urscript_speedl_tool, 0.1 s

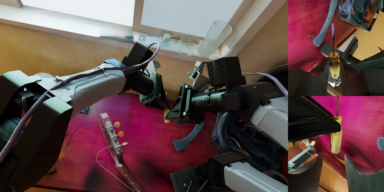R 164 469 194, -47 84 27, 87 49 -4, 38. L 149 496 244, 81 58 0, 58 -81 -2, 17. Camera 686, 13 87 48, 99 -15 0

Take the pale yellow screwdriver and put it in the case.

speedl(in_tool([0.033, -0.009, 0.033, 0.00, 0.07, 0.04]), a=5) # right
rq_move(145) # right
speedl(in_tool([0.000, 0.000, 0.000, 0.00, 0.00, 0.00]), a=5) # left
rq_move(255) # left
